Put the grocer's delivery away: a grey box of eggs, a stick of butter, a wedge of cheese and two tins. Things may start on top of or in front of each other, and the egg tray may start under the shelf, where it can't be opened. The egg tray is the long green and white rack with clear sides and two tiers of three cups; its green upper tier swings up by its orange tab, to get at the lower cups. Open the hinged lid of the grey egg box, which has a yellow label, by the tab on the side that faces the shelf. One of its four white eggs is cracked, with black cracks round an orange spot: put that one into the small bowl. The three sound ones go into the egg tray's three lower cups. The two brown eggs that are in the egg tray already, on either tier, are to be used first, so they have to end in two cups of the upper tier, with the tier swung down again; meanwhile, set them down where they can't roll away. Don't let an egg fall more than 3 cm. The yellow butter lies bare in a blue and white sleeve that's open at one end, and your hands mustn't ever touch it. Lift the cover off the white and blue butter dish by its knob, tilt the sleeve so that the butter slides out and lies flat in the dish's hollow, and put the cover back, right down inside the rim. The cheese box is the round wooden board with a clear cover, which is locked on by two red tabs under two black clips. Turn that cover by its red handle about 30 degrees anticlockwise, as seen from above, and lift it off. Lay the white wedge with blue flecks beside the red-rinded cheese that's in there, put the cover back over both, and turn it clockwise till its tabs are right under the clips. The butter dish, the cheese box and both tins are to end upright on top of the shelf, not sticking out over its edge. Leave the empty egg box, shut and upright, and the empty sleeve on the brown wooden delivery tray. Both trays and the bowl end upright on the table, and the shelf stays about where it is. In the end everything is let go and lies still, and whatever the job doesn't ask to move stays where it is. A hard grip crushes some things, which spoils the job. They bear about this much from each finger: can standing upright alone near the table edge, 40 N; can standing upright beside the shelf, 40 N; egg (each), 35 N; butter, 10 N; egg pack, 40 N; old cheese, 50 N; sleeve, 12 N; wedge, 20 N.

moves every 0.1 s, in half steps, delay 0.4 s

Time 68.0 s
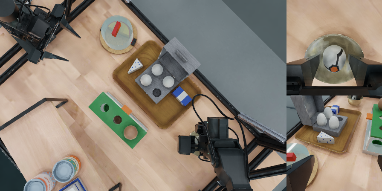C586 R443640294580547463458500409079 L550674216499600500400499505052

L501478499
L500456500
L497434500
L494424500
L469424506506498500500
L446430509510496501500
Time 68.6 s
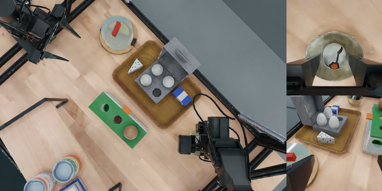C586 R443640294580547463458500409079 L551672217499600500400499506051

L414436513513496501500
L395438520514496500500
L384446520513496501508
L383452521513496501508
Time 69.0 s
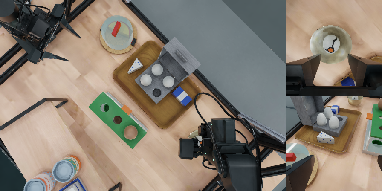C586 R443640294580547463458500409079 L547658217499600502400499504051

L380460521513496501506
L378462523516498501500
L381468520514498500500
L383474521513498501500
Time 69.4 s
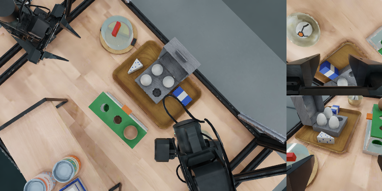C586 R443640294580547463458500409079 L526646221499599511400499501056

L401490517510496501500
L421504514508498500500
L451516510507498499500
L469522506
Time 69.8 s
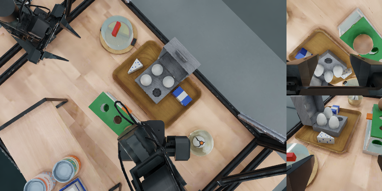C586 R443640294580547463458500409079 L502639226498598521400499499059

L489516503
L497506500
hold
hold
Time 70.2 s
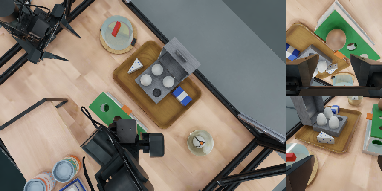C586 R443640294580547463458500409079 L488641228498596527400499497059

L500514497
L499528496501500501500
L500540497
L497542500
L497534500
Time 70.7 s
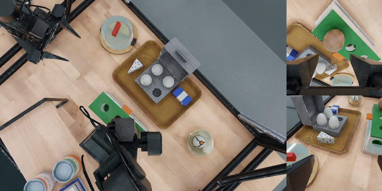C586 R443640294580547463458500409079 L487642228498596527400499497059

L501528499
L500520500
L499518499
L501510499500500500494
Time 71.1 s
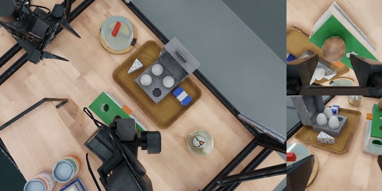C586 R443640294580547463458500409079 L487650228498596527400499496059

L501504499500498500494
L500502500500500500488
L500500500500500500488
L500500497500500500488
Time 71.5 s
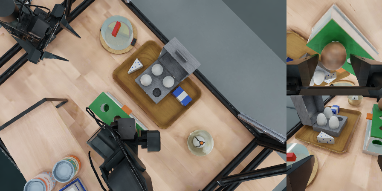C586 R443640294580547463458500409079 L487654228498596527400499496058

L500498500500500500491
L500500500500500500494
L500500500500500500494
L500484500500500500504
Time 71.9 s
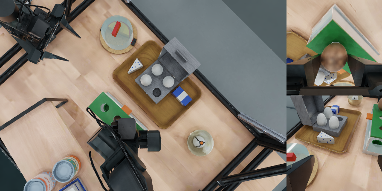C586 R443640294580547463458500409079 L487654228498596527400499496047

L501468499
L507462510
L516466521
L531482548500504500500
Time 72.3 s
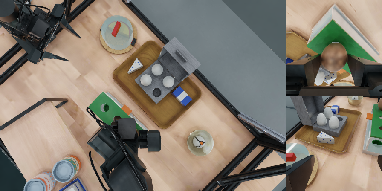C586 R443640294580547463458500409079 L487654228498596527400499496047

L545498568
L555514586500506500500
L560524593
L560530593501504501500
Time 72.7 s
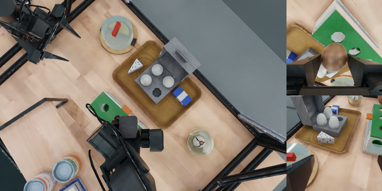C586 R443640294580547463458500409079 L488648230498596528400499497047

L558534592501506499500
L548538576
L538540561500504500500
L524536538
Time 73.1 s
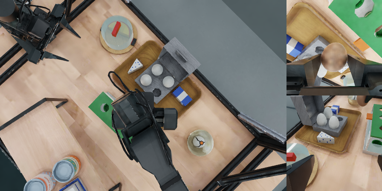C586 R443640294580547463458500409079 L500651248499596527400498501047

L513530524
L504516510
L503506503
hold
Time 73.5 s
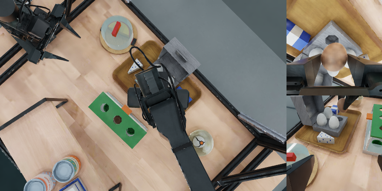C586 R443640294580547463458500409079 L509658261500596527400499504047

hold
hold
hold
L503512503
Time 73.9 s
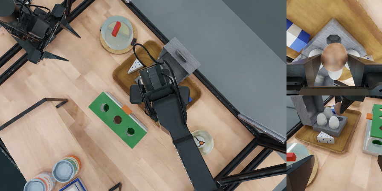C586 R443640294580547463458500409079 L510662264499596527400498504047

L503526506
L504532504
L501530501
L500522500
L500518500
L500512497499502499514
L501504499500502500511
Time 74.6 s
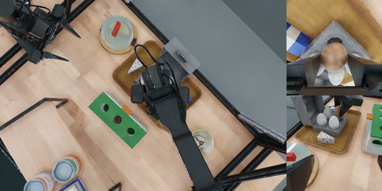C586 R443640294580547463458500409079 L511666264499596527400498504047

L500500500500500500507
hold
hold
hold
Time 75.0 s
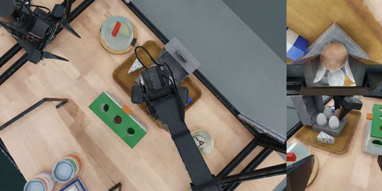C586 R443640294580547463458500409079 L511669264500596527400498504054

L501482499
L500462500
L500444500
L501434499
L490446490489512509500
L480464486476522518500
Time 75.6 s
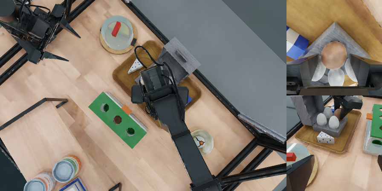C586 R443640294580547463458500409079 L511667264500596527400499504058

L463478475462534527500
L453484468456538530500
L446486463453542533500
L445492462455542534500
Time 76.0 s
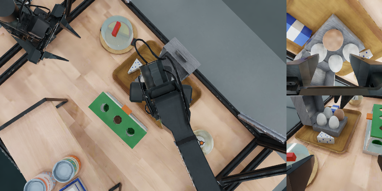C586 R443640294580547463458500409079 L510656264499597526400498506058

L445496465455540534494
L446498466455540534494
L455502472460534528500
L462506476466530523500
